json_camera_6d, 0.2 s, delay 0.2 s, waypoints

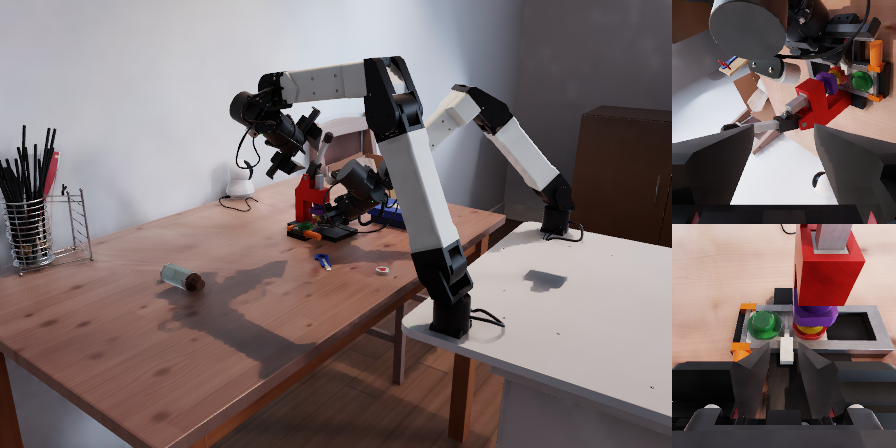R -27 -5 1417, -64 36 68, 64 -24 73, 26. L -59 -144 1249, 36 27 89, -60 80 0, 44. Camera 502, 1 -94 -33
{"right": {"position": [-0.027, -0.005, 1.417], "rotation": [-0.423, -0.903, 0.075, 0.644, -0.241, 0.727], "gripper": 0.026}, "left": {"position": [-0.059, -0.144, 1.249], "rotation": [0.713, 0.538, -0.449, -0.601, 0.799, 0.003], "gripper": 0.044}}

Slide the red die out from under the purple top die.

{"right": {"position": [-0.027, -0.001, 1.419], "rotation": [-0.433, -0.899, 0.070, 0.641, -0.252, 0.725], "gripper": 0.026}, "left": {"position": [-0.059, -0.144, 1.249], "rotation": [0.712, 0.533, -0.456, -0.596, 0.803, 0.008], "gripper": 0.045}}
